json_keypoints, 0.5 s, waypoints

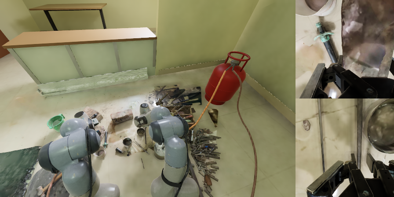R 580 -74 15, -2 1 -100, 3 100 1, 28. L 470 404 84, -1 -1 -100, 20 98 -1, 83. Camera -85 -66 1115, 70 -4 -71, -7 -100 -1
{"right": {"points": [582.4, -75.6, 135.2, 579.5, -98.4, 14.9, 581.0, -50.0, 15.5]}, "left": {"points": [471.9, 405.2, 204.2, 480.8, 454.4, 83.5, 459.8, 353.1, 85.0]}}

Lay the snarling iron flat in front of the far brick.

{"right": {"points": [584.3, -76.4, 130.7, 584.4, -101.1, 10.8, 585.0, -52.5, 10.6]}, "left": {"points": [477.0, 412.9, 205.0, 484.5, 443.0, 84.8, 470.5, 381.1, 85.2]}}
